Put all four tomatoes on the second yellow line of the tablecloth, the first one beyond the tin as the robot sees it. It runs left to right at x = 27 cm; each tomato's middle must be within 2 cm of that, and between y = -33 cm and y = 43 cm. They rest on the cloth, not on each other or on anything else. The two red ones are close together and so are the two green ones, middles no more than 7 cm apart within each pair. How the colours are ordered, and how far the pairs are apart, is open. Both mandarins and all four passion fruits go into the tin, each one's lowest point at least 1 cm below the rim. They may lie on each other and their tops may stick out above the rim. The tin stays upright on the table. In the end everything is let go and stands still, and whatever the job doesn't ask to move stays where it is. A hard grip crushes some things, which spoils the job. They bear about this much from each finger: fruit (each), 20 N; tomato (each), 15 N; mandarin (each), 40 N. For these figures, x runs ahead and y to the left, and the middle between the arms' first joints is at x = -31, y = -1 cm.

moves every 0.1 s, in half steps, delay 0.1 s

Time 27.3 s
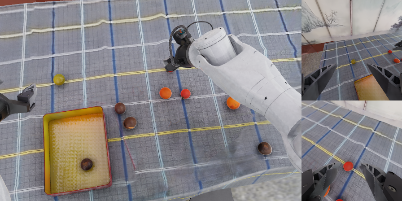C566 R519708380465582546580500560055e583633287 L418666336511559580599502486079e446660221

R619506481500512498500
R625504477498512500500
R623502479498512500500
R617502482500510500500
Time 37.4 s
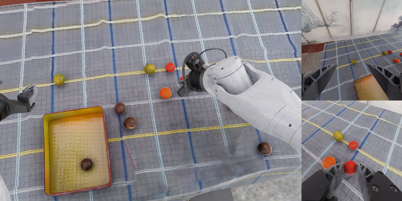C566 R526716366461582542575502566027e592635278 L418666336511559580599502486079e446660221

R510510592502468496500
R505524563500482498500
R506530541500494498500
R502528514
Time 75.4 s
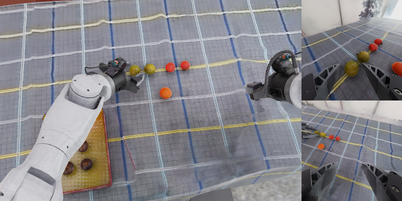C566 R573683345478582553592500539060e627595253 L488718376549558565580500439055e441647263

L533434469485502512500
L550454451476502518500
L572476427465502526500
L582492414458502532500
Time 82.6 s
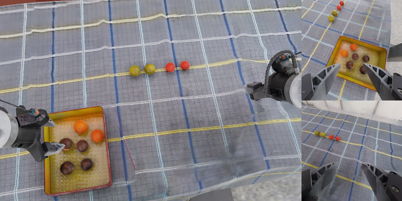C566 R573683345478582553592500539060e627595253 L436692309539589523551500414060e387596230

L415494467502478498500
L442498478500486500500
L462502484500492500500
L485500492
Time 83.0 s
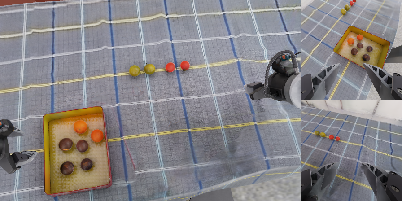C566 R573683345478582553592500539060e627595253 L421691304536588529562500421060e386593217

L492502495
hold
hold
hold
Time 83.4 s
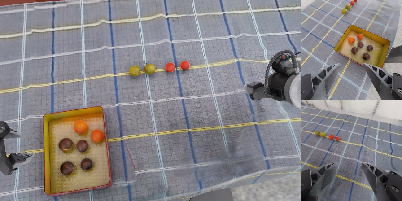C566 R573683345478582553592500539060e627595253 L419691303536588530563500422060e386593216

hold
hold
hold
hold
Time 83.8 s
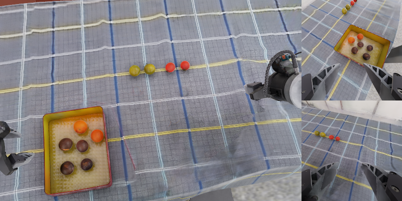C566 R573683345478582553592500539060e627595253 L419691303536588530563500422060e386593216

hold
hold
hold
hold
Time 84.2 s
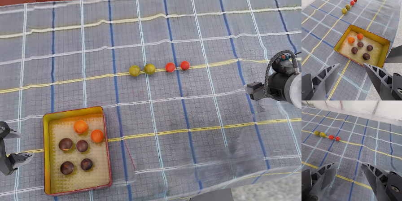C566 R573683345478582553592500539060e627595253 L419691303536588530563500422060e386593216

hold
hold
hold
hold
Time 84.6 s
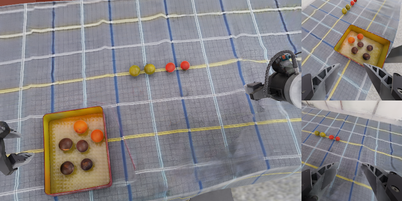C566 R573683345478582553592500539060e627595253 L419691303536588530563500422060e386593216

done
